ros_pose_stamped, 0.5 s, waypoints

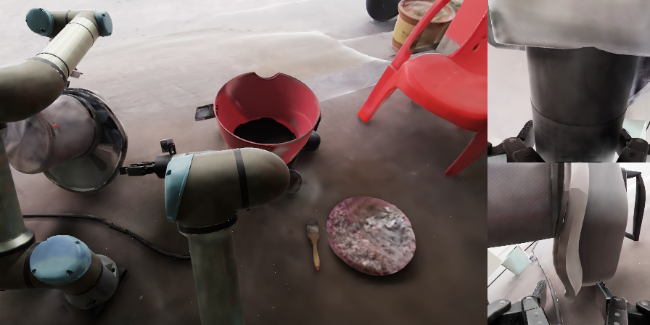R 326 349 144, -26 94 -24, 73 3 -68, 57. L 418 736 210, -72 16 -68, -69 -5 72, 82. Camera -73 -208 975, 55 21 -81, 36 -93 0
right_pose: {position: {x: 0.3257, y: 0.3490, z: 0.1438}, orientation: {x: -0.678, y: -0.398, z: -0.161, w: 0.597}}
right_gripper: {position: 0.0569}
left_pose: {position: {x: 0.4181, y: 0.7364, z: 0.2102}, orientation: {x: 0.643, y: -0.653, z: -0.335, w: 0.219}}
left_gripper: {position: 0.0816}

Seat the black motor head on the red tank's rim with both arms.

right_pose: {position: {x: 0.3225, y: 0.3546, z: 0.1422}, orientation: {x: -0.679, y: -0.398, z: -0.158, w: 0.596}}
right_gripper: {position: 0.0576}
left_pose: {position: {x: 0.4180, y: 0.7364, z: 0.2108}, orientation: {x: 0.644, y: -0.652, z: -0.335, w: 0.218}}
left_gripper: {position: 0.0822}
